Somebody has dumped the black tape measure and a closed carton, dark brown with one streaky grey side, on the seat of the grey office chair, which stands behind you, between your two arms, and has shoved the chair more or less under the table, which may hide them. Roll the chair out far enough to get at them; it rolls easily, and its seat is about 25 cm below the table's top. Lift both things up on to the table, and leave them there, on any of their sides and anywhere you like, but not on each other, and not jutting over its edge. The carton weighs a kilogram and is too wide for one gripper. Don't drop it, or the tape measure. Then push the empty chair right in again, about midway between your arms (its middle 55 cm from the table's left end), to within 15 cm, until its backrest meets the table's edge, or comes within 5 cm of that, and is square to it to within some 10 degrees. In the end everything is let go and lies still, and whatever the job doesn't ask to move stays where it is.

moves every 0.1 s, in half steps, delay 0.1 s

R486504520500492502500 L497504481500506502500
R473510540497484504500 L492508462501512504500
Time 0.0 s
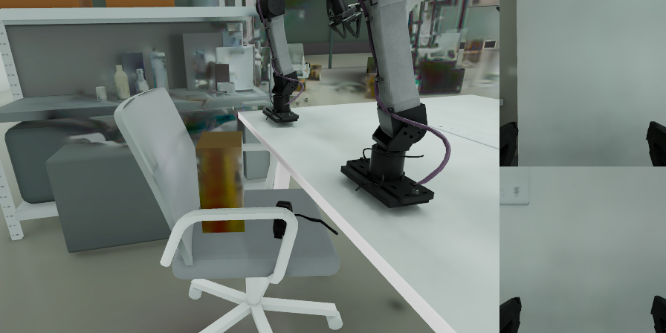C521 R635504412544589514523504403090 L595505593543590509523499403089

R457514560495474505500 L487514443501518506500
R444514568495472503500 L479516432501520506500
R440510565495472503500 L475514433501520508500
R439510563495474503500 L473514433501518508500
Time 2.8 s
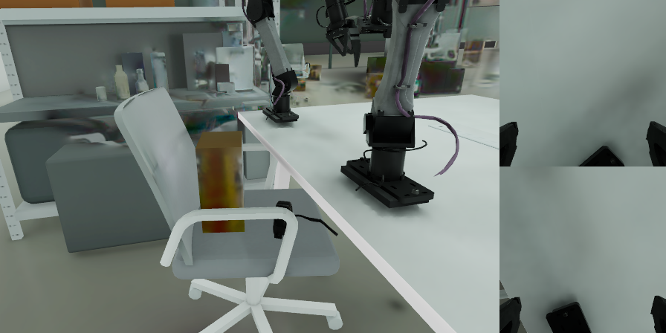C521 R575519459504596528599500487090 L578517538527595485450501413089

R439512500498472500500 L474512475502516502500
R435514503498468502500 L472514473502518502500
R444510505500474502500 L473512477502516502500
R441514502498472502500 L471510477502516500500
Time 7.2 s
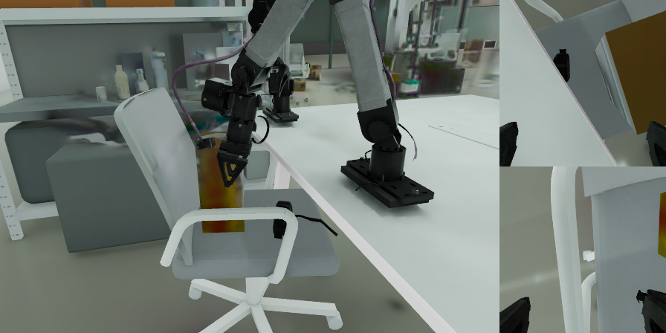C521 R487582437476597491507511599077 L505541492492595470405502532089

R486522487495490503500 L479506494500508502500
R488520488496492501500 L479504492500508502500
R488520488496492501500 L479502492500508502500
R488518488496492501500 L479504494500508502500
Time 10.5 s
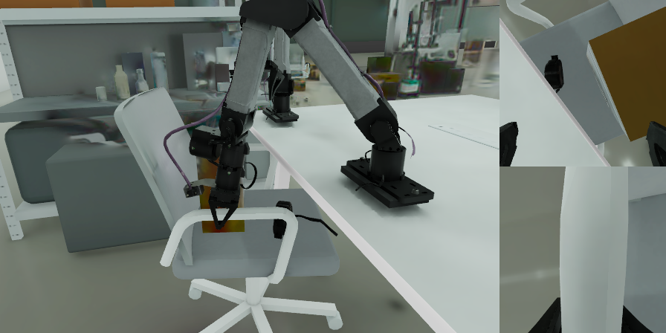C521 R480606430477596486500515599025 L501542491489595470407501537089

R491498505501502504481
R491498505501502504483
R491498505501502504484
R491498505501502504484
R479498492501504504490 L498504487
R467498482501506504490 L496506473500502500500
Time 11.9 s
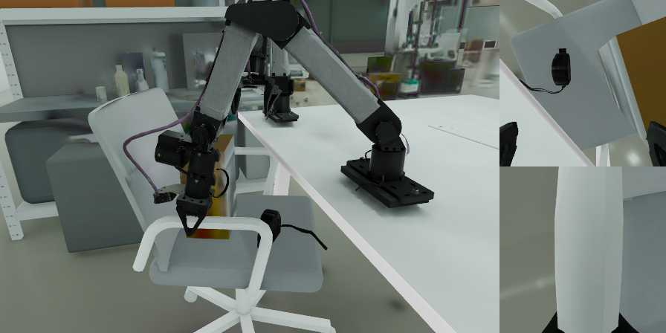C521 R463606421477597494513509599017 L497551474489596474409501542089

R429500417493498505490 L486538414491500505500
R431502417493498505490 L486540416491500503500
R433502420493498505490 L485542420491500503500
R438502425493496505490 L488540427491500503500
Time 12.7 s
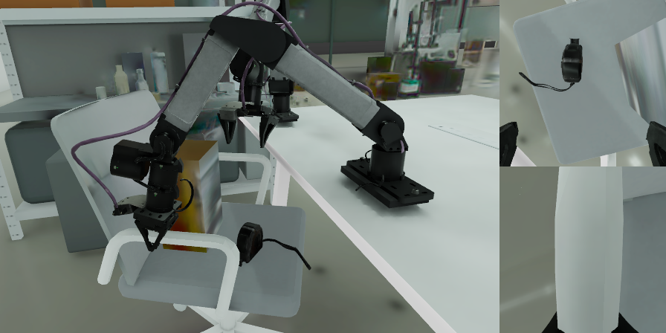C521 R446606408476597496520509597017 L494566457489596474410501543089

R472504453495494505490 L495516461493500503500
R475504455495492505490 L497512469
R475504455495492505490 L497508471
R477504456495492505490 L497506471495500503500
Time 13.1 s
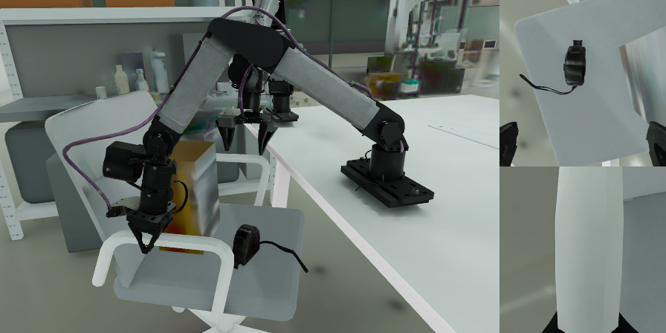C521 R444606406476597496521509597017 L493569453488596473410501543089

R475504455495492505490 L497508469
R475504453495492505490 L499510471
R475504453495492505490 L498512473
R481504454495490505490 L500508478
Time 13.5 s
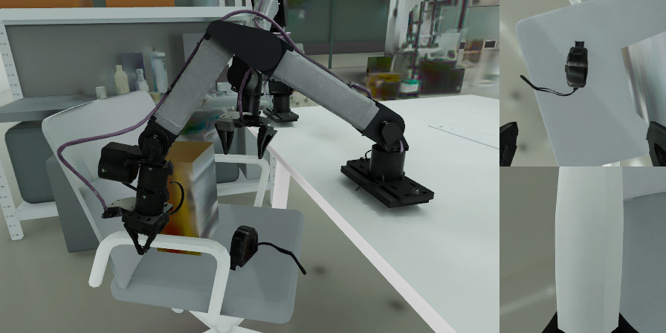C521 R442606405476597496522509597017 L493571451488596473410501543089

R485504457495490505490 L499504482
R487504459495490505490 L501500484493498503500
R487504459495490505490 L501498484493498503500
R487504459495490505490 L500498486
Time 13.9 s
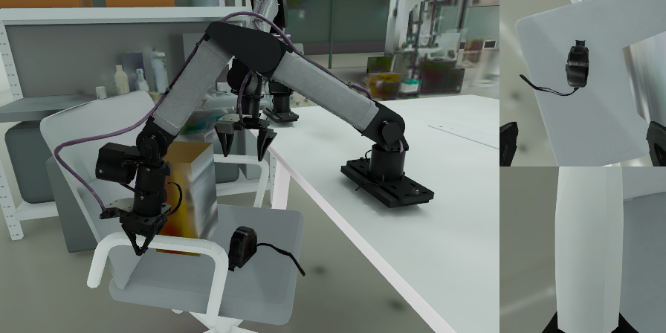C521 R441606404476597496523509597017 L493572450488595472410501543089

R487504459495490505490 L502500488
R487504459495490505490 L501500492
R487504459495490505490 L501502494
R487504459495490505490
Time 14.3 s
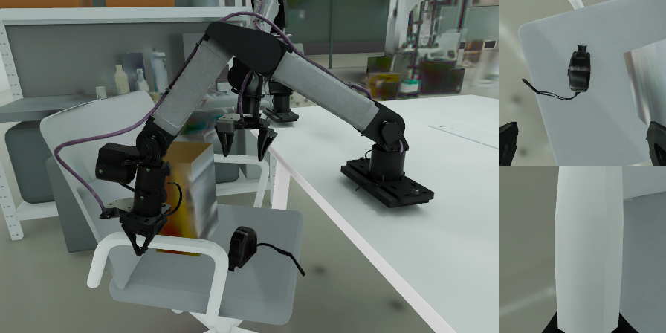C521 R441606404476597496523509597017 L493571449487595471410501543089

R487502459495490505490
R487502459495490505490
R487504459495490505490 L500504502
R487504459493490505490
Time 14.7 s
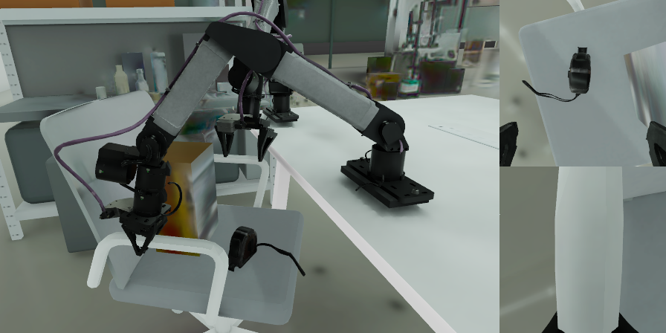C521 R441606404476597496523509597017 L493571448487595470410501543089

R487504459495490505490
R487502459495490505490
R487504459493490505490
R487504459493490505490 L498524498502502498500
R487502459495490505490 L497550491
R487504459495490505490 L496574487500504500500
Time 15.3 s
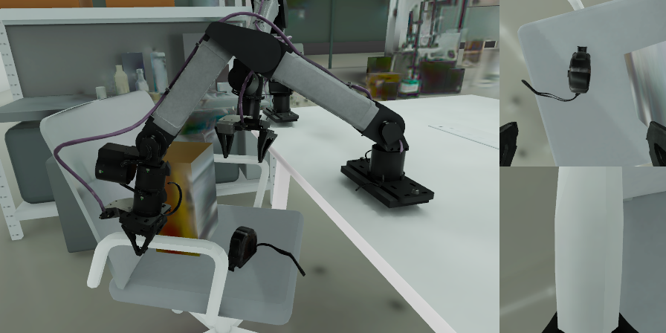C521 R441606404476597497523509597017 L493573448487595471410501543089

R487502459493490505490 L493584481
R487504459493490505490 L493570479496504501500
R489504460493490505490 L493570479496506501500
R489504460493490505490 L494572477494506501500
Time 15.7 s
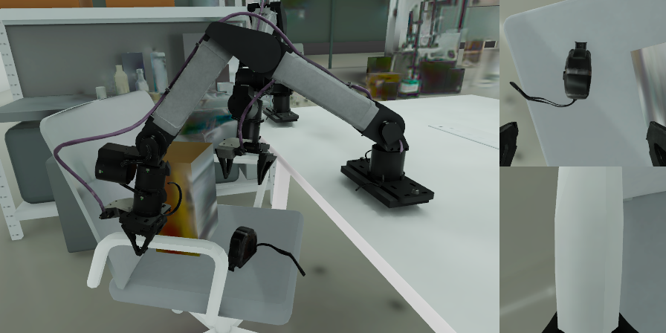C521 R441606404476597497523509597017 L492589447487596474410500544089

R487504459493490505490 L494566475494506501500
R487502459493490505490 L493566470494506501500
R487502459493490505490 L492564466492506501500
R489504460493490505490 L490556464490506500500
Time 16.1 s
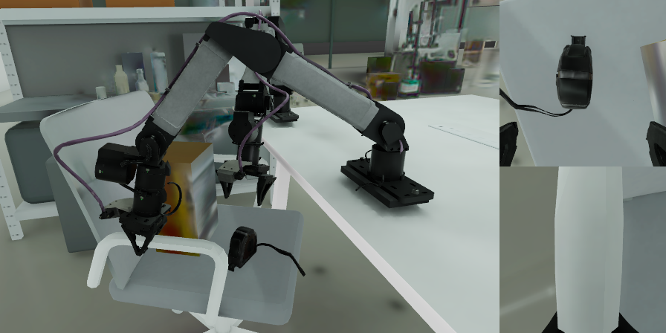C521 R441606404476597497523509597017 L492603446487596475411500545089

R489504460493490505490 L491562468492506501500
R487504459493490505490 L493568470494506501500
R487502459493490505490 L493556472494506501500
R487502459493490507490 L494552477494504501500
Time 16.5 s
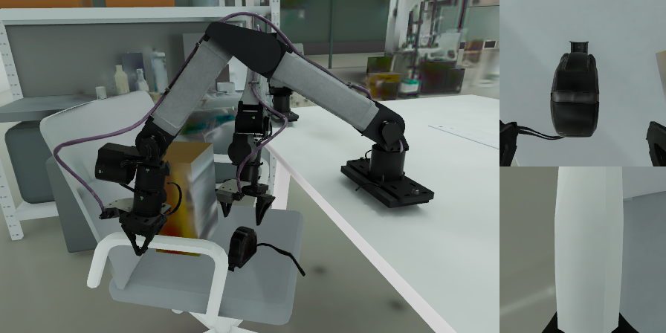C521 R441606404476597497523509597017 L491614443487596474412500547089

R489504460493490505490 L495546479494504501500
R489504460495490505490 L496530477494504501500
R489504460495490505490 L495528481494504501500
R487502459495490507490 L497526483
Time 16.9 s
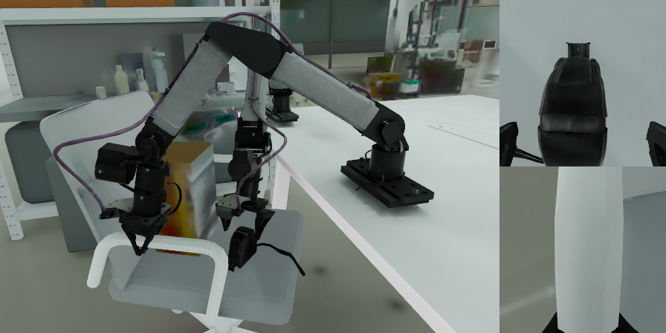C521 R441606404476597497523509597017 L490623442486596474412500548089

R489504460493490505490 L497526483
R489504460493490505490 L498520487
R489504460493490507490 L500516490
R489504460493488505490 L500512490
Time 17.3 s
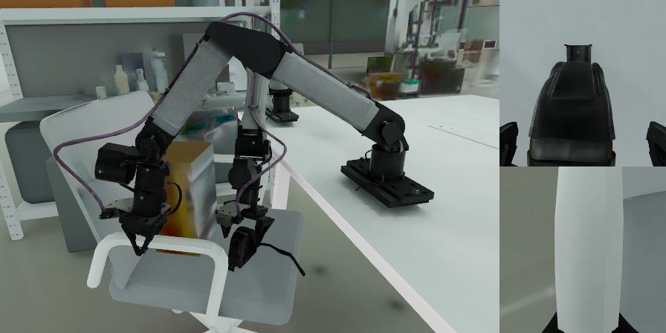C521 R441606404476597497523509597017 L490627441486595473412501548089

R489504460493490505490 L498512487
R489504460493490505490 L498514489
R489504460493490507490 L499516492
R487502459493488507490 L499516492
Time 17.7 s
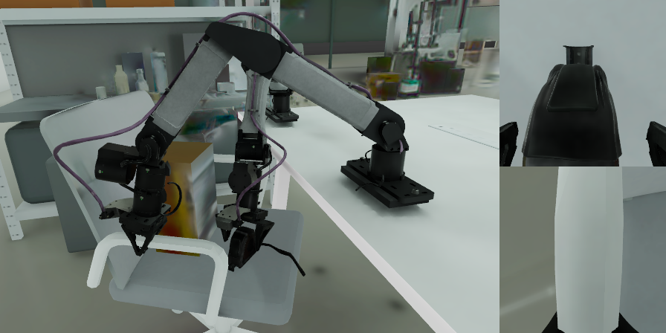C521 R441606404476597497523509597017 L490630440486595473412501548089

R489504460493490505490 L499510492498502500460
R489504460493490505490 L499502492498502500460
R489502460493490507490 L499498492498502500460
R489504460493490505490 L494498497500502502460
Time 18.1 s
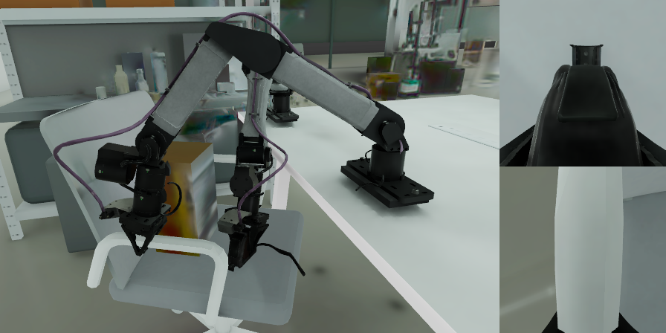C521 R441606404476597497523509597017 L491631439486595472412501547048

R489504460493488505490 L494498497500502502460
R489504460493488505490 L492498499500504502460
R489504460493490507490 L492498499500504500460
R489504460493490507490 L494498497
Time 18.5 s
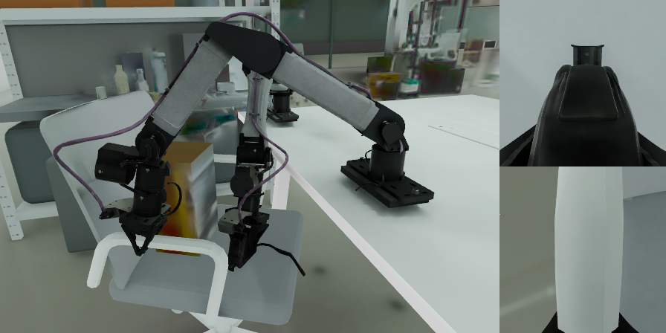C521 R441606404476597497523509597017 L491631439487595472412501547048

R489504460493490505490 L496498497
R489504460493488505490 L496498497
R489504460493488505490 L496498497
R489502460493488507490 L496498497
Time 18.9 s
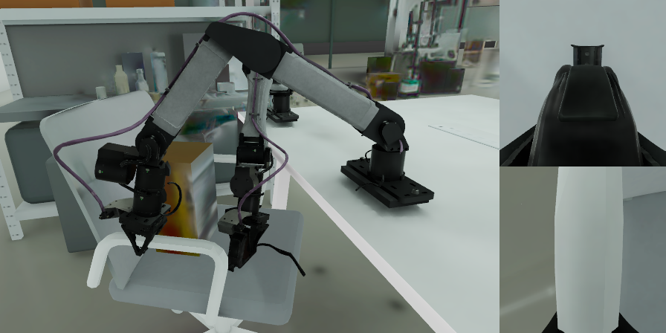C521 R441606404476597497523509597017 L491631439487595473412501548048

R489504460493490505490
R489504460493490505490
R489504460493488505490
R489502460493488507490
R489504460493488505490
R488504461493490505490 L494474499498504502490
R488504461493490505490 L492448499500508502490
R488502461493488507490 L490420498500514502490
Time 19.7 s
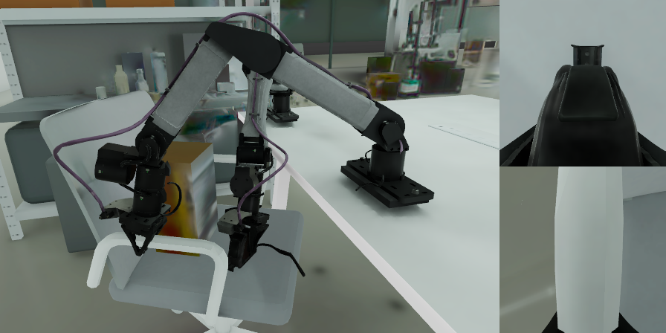C521 R441606404476597497523509597017 L491631439487595473413502549048

R489504460493488507490 L488392498500518502490
R489504460493488505490 L487366496500518502490
R488504461493488505490 L490372478492512501490
R488504461493488505490 L488358465486512502490
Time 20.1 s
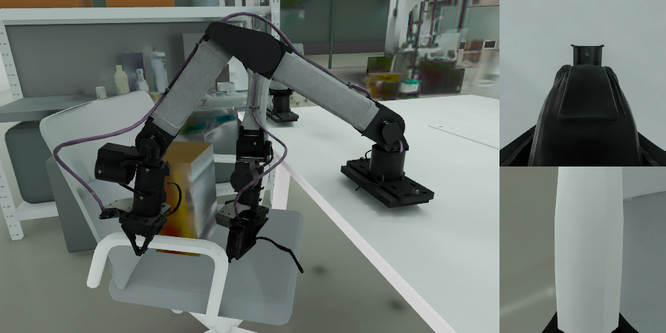C521 R441606404476597497523509597017 L490626444484597480417498556048

R489502460493488505490 L487354467486512502490
R488504461493488505490 L490350478490512500490
R489504460493488505490 L491370482492510501490
R489504460493488505490 L492368486492508501490
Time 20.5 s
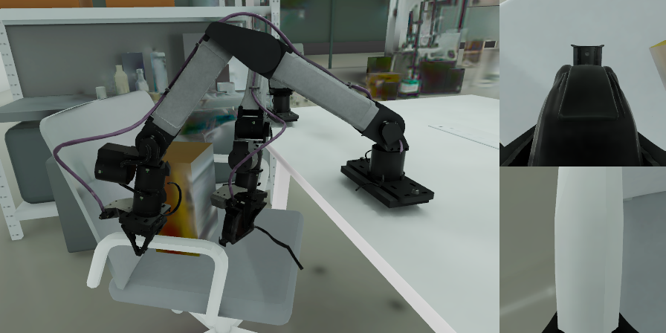C521 R441606404476597497523509597017 L489613441482596479421499561048

R488502461493488505490 L491364490492506501490
R488504461493488505490 L491352492492504501490
R489504460493488505490 L492364488489504502490
R488504461493488505490 L491358490487502502490
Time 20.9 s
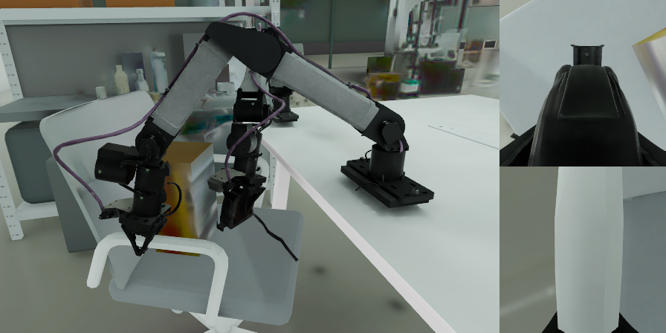C521 R441606404476597497523509597017 L488602442481596481423498564048

R488504461493488505490 L492356497489498502490
R489504460493488505490 L495350503490496500490
R489504460493488505490 L495368503490496500490
R488504461493488505490 L497366504490496500490
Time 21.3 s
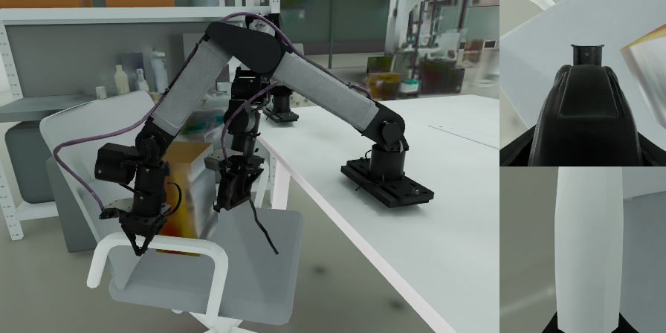C521 R441606404476597497523509597017 L487588443480596480424498566048

R488502461493488505490 L499366508492494501490
R489502460493488505490 L502358513492492501490
R488504461493488505490 L501368506490492500490
R488504461493488505490 L509360508487488502490
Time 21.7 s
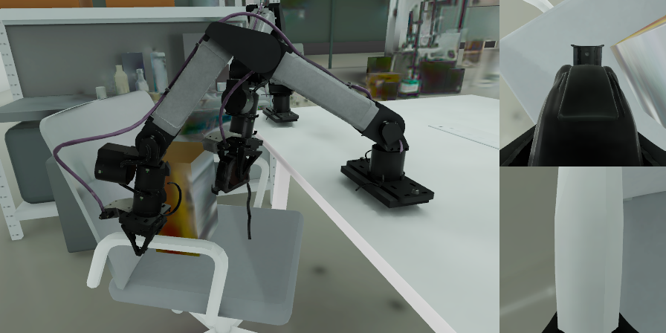C521 R441606404476597497523509597017 L487578446481596482424497565048

R488504461493488505490 L518356513486484502490
R488502461493490505490 L527350523486480500490
R488502461493490505490 L525374518488482500490
R488502461493490505490 L543396532490476498490
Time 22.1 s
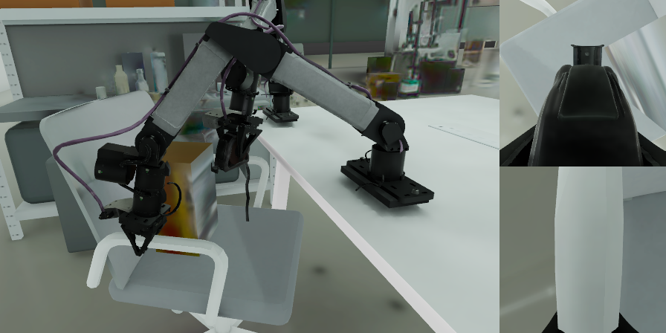C521 R441606404476597497523509597017 L487564449480596479422498562048

R488504461493490505490 L559418545492470497490
R488502461493490505490 L573428561493464495490
R488504461493490505490 L565428537489468496490
R506508466494490501490 L568424528484466497490
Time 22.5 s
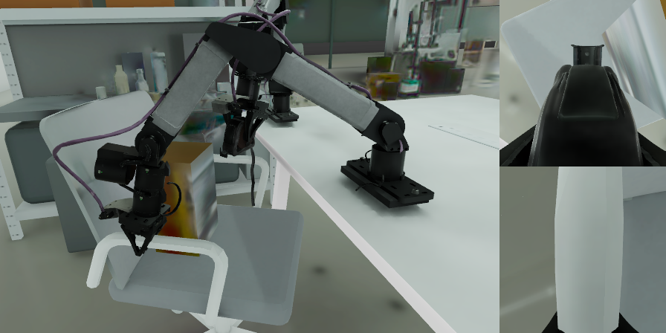C521 R441606404476597497523509597017 L494560459483597481416496554048

R523512469494492497490 L571428526482464497490
R541518474493494493490 L580438542484460497490
R543518475493494493490 L568442532485466495490
R568524479492496485490 L568444528483464495490
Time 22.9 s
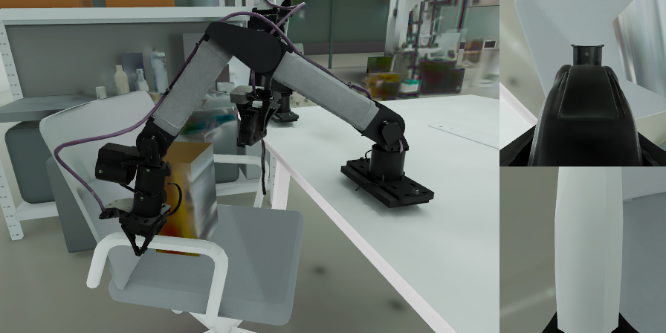C521 R441606404475597497523509597017 L501557465486597479410497544048

R594528482494498477490 L570446528482464497490
R620534486493500470490 L580450542485460495490
R619534490494500466490 L570450530485466495490
R633534492494498462490 L570452528483466493490
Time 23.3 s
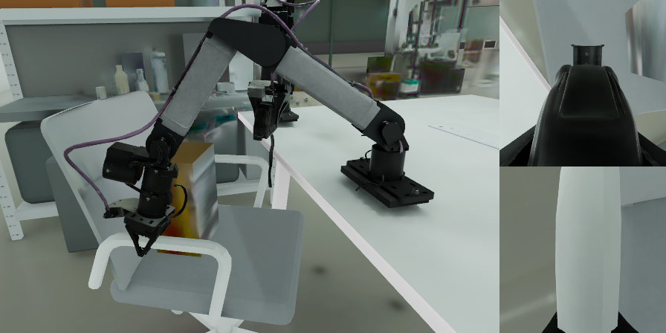C521 R443606403471596496521511597017 L510554472489597477405497531048

R645536494495500459490 L573458535485464493490
R659538497495500457490 L585462547487460494490
R648536499496502455490 L568462532487468494490
R635536503496504455490 L550464515487476494490
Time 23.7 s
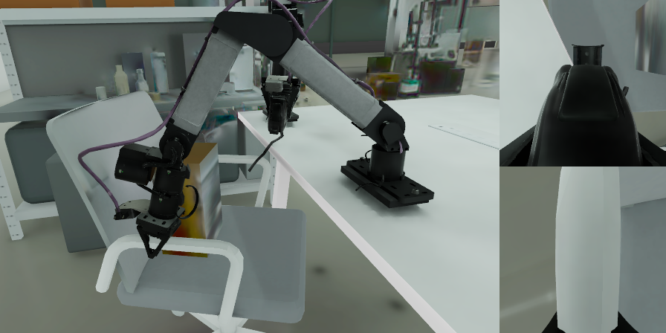C521 R450606401470595494517512598017 L521552479494596474401498515048

R639536503496504455490 L551468521487474494490
R654536500496500455490 L569474538489468494490
R648534501496502455490 L561472535489472492490
R652532499496500455490 L569468534487468492490
